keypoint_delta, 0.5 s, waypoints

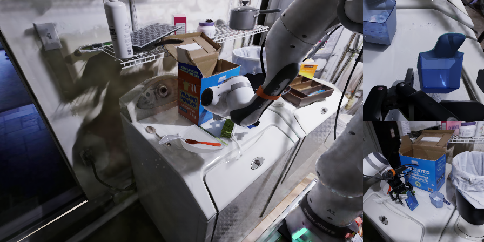R 339 515 732, 72 55 42, 52 -3 -86, 87. Camera 567, 0 59 81, 100 -1 0

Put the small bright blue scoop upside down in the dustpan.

R503502501500495501496501510
